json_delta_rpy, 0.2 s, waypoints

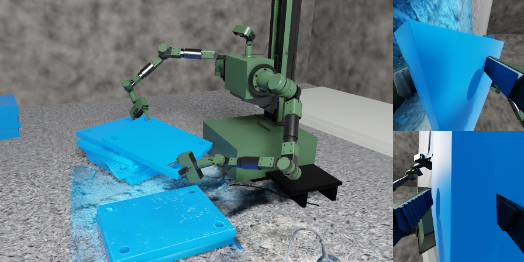R 538 -340 259, -16 78 -60, 41 -50 -76, 78. L 501 174 146, 60 -66 -45, 35 -29 89, 79. Camera 938 1742 965, -32 -88 -34, -94 34 0

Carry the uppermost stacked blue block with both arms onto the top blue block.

{"right": {"position": {"x": 0.4, "y": 0.8, "z": 3.7}, "rotation": {"roll": 0.1, "pitch": 0.1, "yaw": -0.6}}, "left": {"position": {"x": 0.7, "y": -1.3, "z": 1.7}, "rotation": {"roll": -0.7, "pitch": -0.5, "yaw": 0.0}, "grip": 0.78}}
